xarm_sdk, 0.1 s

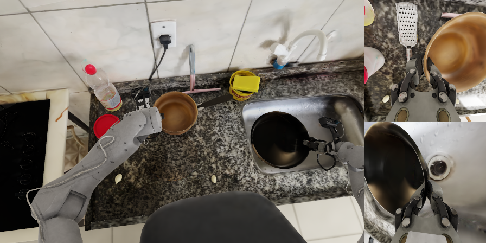R 388 -554 -33, 51 27 -82, -10 -92 -37, 6. L 538 91 84, 44 -6 -90, 8 -99 11, 5. Camera 185 21 908, 36 -4 -93, -12 -99 0
right.set_servo_cartesian([387.7, -553.6, -33.4, -155.5, -26.2, -17.8])
right.set_gripper_position(40)
left.set_servo_cartesian([537.8, 91.2, 84.1, 173.2, -25.5, 7.6])
left.set_gripper_position(38)

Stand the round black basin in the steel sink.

right.set_servo_cartesian([387.2, -551.9, -58.2, -155.1, -25.9, -18.1])
right.set_gripper_position(0)
left.set_servo_cartesian([535.0, 89.0, 60.8, 172.9, -25.1, 8.5])
left.set_gripper_position(0)
